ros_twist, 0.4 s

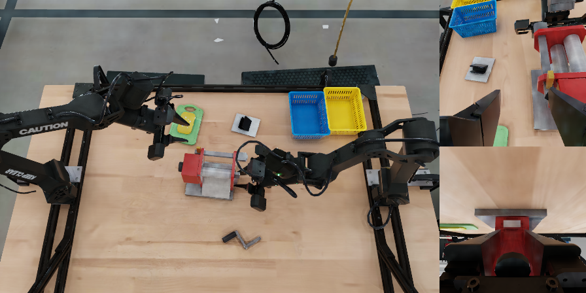R 39 -42 42, 9 81 -58, -99 11 0, 32. L 121 104 185, 2 -79 -62, -99 7 -12, 40. Camera -297 2 1028, 41 1 -91, 1 -100 -1

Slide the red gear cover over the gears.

right_twist: {linear: {x: 0.000, y: 0.000, z: 0.000}, angular: {x: 0.00, y: 0.00, z: 0.00}}
right_gripper: {position: 0.032}
left_twist: {linear: {x: 0.077, y: -0.041, z: -0.062}, angular: {x: 0.16, y: -0.45, z: 0.15}}
left_gripper: {position: 0.041}
